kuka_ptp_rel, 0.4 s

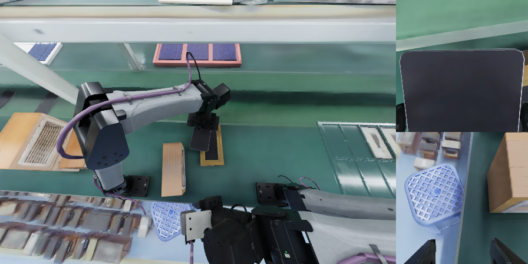R joints 102 76 42 -15 3 3, -63 17 136, -9 65 -75, 99 13 0, 40. L joints -51 124 98 -61 -3 -43, 277 6 69, 6 -1 -100, -13 -99 0, 84. Camera 57 9 568, 35 4 -94, 5 -100 -2

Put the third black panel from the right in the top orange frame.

R: GRIP(40.1)
L: PTP_REL {A1 -8.63, A2 2.63, A3 1.17, A4 -0.01, A5 -2.13, A6 -12.75}
L: GRIP(43.4)
